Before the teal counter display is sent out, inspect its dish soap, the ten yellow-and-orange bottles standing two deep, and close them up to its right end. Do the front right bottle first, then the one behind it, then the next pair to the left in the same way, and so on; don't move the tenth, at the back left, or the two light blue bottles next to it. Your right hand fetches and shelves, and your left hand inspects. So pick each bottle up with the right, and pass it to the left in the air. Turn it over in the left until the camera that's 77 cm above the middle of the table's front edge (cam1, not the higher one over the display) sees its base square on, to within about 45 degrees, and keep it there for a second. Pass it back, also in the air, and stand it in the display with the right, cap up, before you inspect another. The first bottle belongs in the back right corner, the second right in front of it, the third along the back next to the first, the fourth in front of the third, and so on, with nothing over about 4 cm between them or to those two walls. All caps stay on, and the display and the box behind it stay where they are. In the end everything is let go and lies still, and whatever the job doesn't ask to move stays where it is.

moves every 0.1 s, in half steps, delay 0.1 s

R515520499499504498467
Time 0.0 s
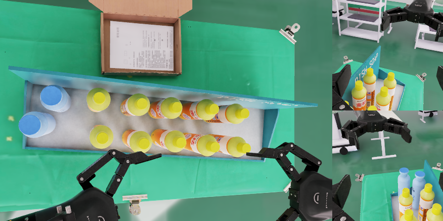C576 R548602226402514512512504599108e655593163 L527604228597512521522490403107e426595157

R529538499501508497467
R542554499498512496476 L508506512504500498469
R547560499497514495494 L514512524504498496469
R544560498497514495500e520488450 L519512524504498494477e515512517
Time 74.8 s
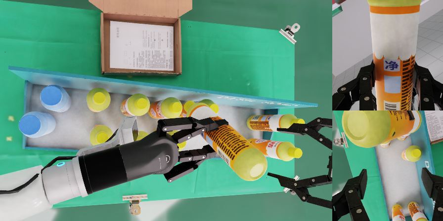C576 R570607239464593509525501597072e638520193 L555621247597500524479451584045e438595180

R499498507e498486492
R497494513
R496496511
R497498508
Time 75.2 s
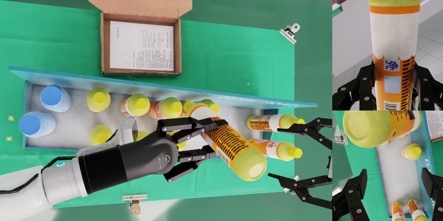C576 R570607239466594508525501597072e636518193 L555621246597500524479451585045e438595180

R498500505
hold
hold
hold
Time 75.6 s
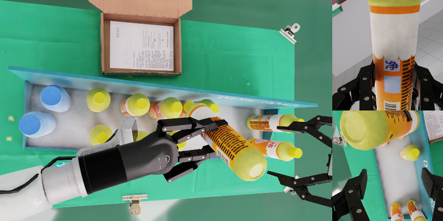C576 R569607240465593509526500597072e636518193 L555621246597500524479451585045e438595179

hold
L499500498531500509490
L499500498562500516490
R498498501 L499498503584500521490
L500502500599500524490
R495494498501506497500e490474489 L504500498601500523490
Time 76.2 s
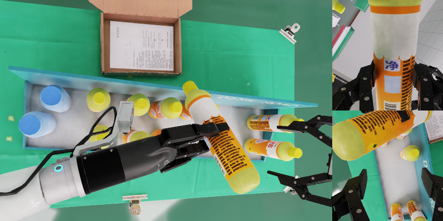C576 R569607240465593509526500597072e636517192 L554621247597501524489413548045e438596178

R491490496500510496500e485466487 L504500496601500523490
R486478498500510496500 L505502497602500525490
R484476499500512496500 L505500497602502525490
R483478497499514494500 L507498496597502523490
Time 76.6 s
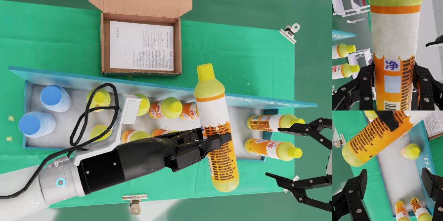C576 R568605240468594511534501594072e633513191 L554622247597501525508405471045e439600176

R484480495499512494500 L506498499584500521490
R487484496500508496500 L505500497558500514490
R492488497500508496500 L504500498553500512490
R492488497500508496500 L503498501561500514490
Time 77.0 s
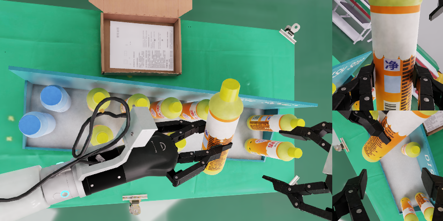C576 R565601239472595513542501591072e629508190 L554621247597501525520439424045e441602175

R489488496500506496500 L504498500563500514490
R492490497499504498500 L505496497543502510490
R495492498499504498500 L505498497544500512490
R495492498499508498500 L503496501565500514490e512516492
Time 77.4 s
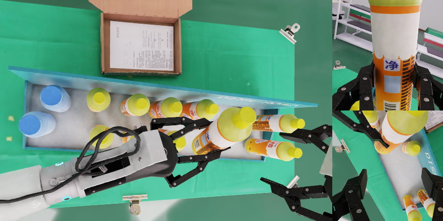C576 R563600238474596513546500589072e625505190 L554621247597501524524476406045e442604175

R495494498 L500498504539500507490e512514496
L504504500
L505496497
L503496501
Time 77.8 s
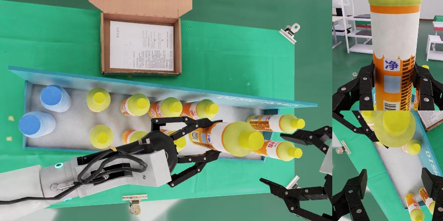C576 R563599238475596514549500587072e624504190 L554621247597500524524499403045e443605174

L504496503
L502498504
L501498502
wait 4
R485518510
R468538521
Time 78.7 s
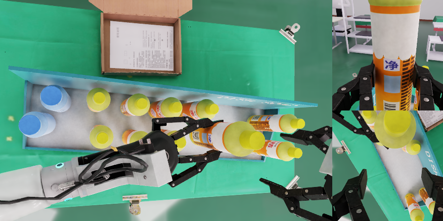C576 R562599239475596514549500587072e623505190 L554621247597500524524499403045e443606174

R457542526
R453536526
R454524525
R459518520
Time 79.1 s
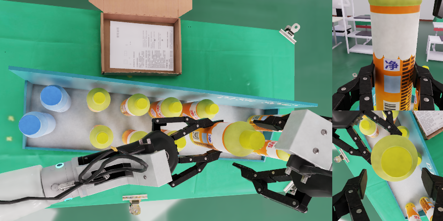C576 R553605244475596514549500587072e617507195 L554621247597500524524499403045e443606174

R473510513
R487506504
R496502502500498500461
R498502501500498500461
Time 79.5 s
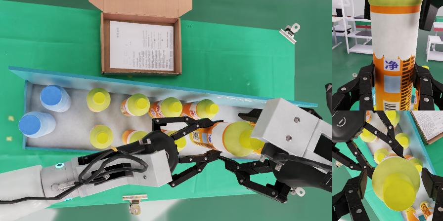C576 R549607246475596514549500587066e612508198 L554621247597500524524499403045e443606174

R500502500500500500472
R500502500500500500483
R500502500500500500484
R500502500500500500484
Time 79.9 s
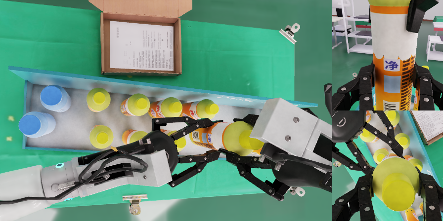C576 R549607246475596514548500587049e612508198 L554621247597500524524499403045e443606174

R500502500500500500484
L500498500500500500532
L500498500500500500532
L490502498498500501523
R497494504 L482516495497500504507
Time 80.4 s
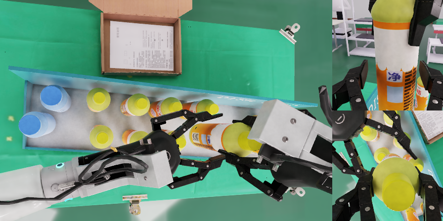C576 R549608246475596513548500588049e612508198 L554619247597498524524499403072e443605174

R515502504 L455514491
R535510503500504500490 L435510486
R538512504 L439510490
R544518503500506500490 L448490490
